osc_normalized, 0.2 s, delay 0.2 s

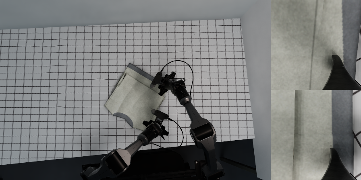R 483 -93 23, 27 22 -94, 82 -56 10, 38. L 234 -45 18, 5 -12 -99, -47 -88 9, 39. Camera 240 65 1461, 14 0 -99, -4 -100 0

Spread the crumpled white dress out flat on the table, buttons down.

[0.000, 0.006, -0.004, -0.001, 0.003, 0.001, 1.00, -0.003, -0.001, -0.004, 0.007, 0.001, -0.001, 1.00]
